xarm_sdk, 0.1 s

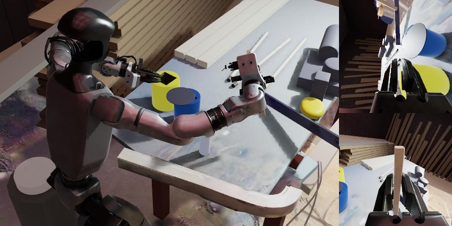R 399 -271 303, 76 65 -2, 62 -72 31, 11. L 281 7 167, 68 -68 -27, -39 -2 -92, 8. Camera -428 -830 957, 51 56 -65, 74 -67 0
right.set_servo_cartesian([399.5, -270.7, 303.0, 92.9, -71.8, 127.8])
right.set_gripper_position(118)
left.set_servo_cartesian([281.3, 6.9, 167.4, -106.4, -16.0, -130.2])
left.set_gripper_position(83)

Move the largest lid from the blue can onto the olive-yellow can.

right.set_gripper_position(0)
left.set_servo_cartesian([278.8, 8.1, 166.3, -101.1, -12.0, -133.6])
left.set_gripper_position(77)
